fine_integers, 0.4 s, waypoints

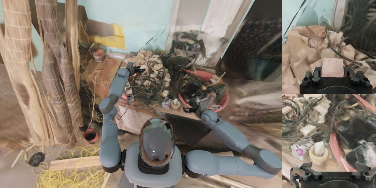R 493 -300 133, 67 20 -72, 28 -96 0, 102. L 885 88 134, 69 -52 -50, -56 -83 9, 51. Camera -163 47 1273, 55 3 -83, 6 -100 0
49282,-29974,13296,-27882,-3980,-11278,10240,88467,8824,13377,23541,-6547,13176,5124

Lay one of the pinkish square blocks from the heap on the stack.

49286,-29969,13304,-27869,-3987,-11271,10281,88443,8752,13385,23514,-6499,13127,3204
